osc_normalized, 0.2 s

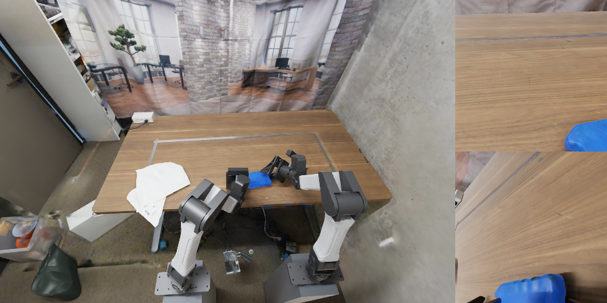R 439 -146 45, 72 50 -49, 1 -71 -71, 71. L 429 10 14, 93 -6 -36, -7 -100 -1, 58. Camera -113 77 861, 66 -3 -75, -6 -100 -2

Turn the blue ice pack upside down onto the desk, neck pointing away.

[0.032, -0.003, 0.057, 0.082, -0.020, -0.027, -0.89, 0.001, 0.003, 0.004, 0.001, -0.003, 0.004, -0.66]
